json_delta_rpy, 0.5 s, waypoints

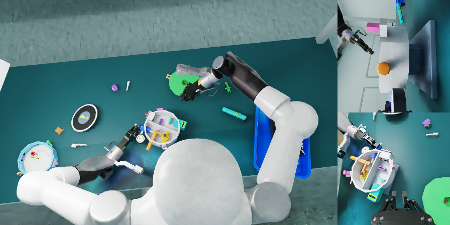R 494 -44 182, -10 65 -75, 97 -9 -22, 16. L 398 183 75, 74 -67 -5, -6 2 -100, 25. Camera 8 51 1260, 36 -2 -93, -9 -100 -1

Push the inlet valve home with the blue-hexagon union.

{"right": {"rotation": {"roll": 0.0, "pitch": 0.1, "yaw": 0.0}, "grip": 0.22}, "left": {"position": {"x": -0.1, "y": -1.3, "z": 1.4}, "rotation": {"roll": -0.4, "pitch": -0.3, "yaw": -0.2}, "grip": 0.53}}
